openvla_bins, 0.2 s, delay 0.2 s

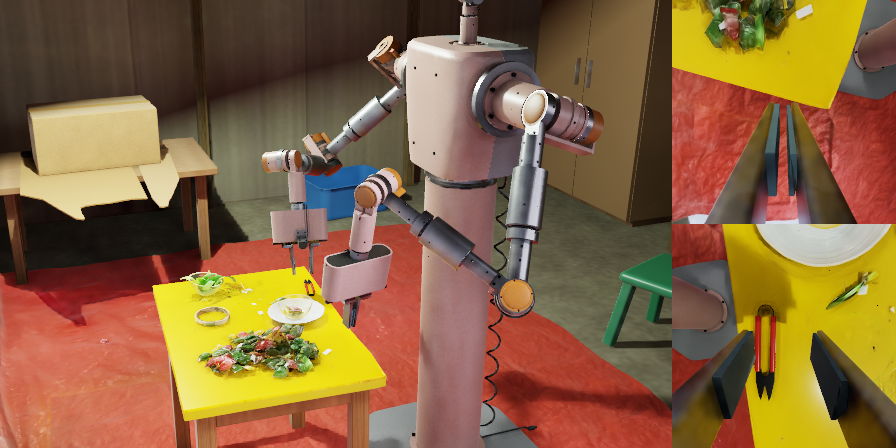R -88 120 2096, 6 100 1, -98 7 -16, 39. L 27 197 1630, -11 86 50, 84 -19 51, 4. Camera 893, 0 -94 -34

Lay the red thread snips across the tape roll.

128 129 128 129 128 128 124 128 128 128 128 128 128 11
